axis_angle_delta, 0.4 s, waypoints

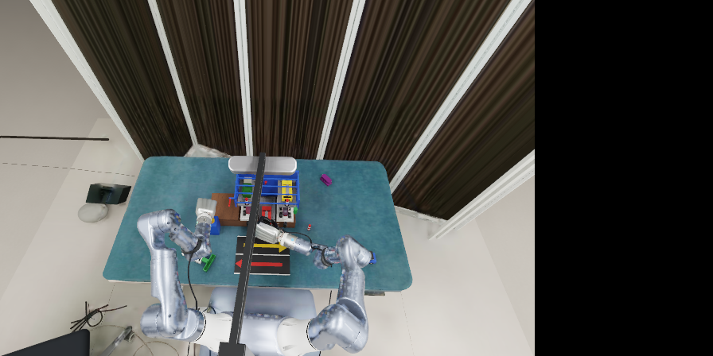R 461 -3 118, 70 2 -72, -4 100 -1, 40, tips -23 94 112, -39 127 134, -34 77 77, -48 82 64, -65 80 58. L 456 247 137, 0 0 -100, 100 2 0, 22, tips -6 100 113, 12 116 145, 13 82 72, 32 78 72, 49 80 66. Camera -93 -35 1273, 56 3 -82, 5 -100 0

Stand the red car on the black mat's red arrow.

right position: -1.4 -0.2 0.1; rotation: 0.28 0.48 -0.83 0.6; gripper: 2.7; index: 0.0 0.0 0.0
left position: 0.0 0.0 0.0; gripper: 2.9; thumb: 0.0 0.0 -0.1; index: 0.0 0.0 0.0
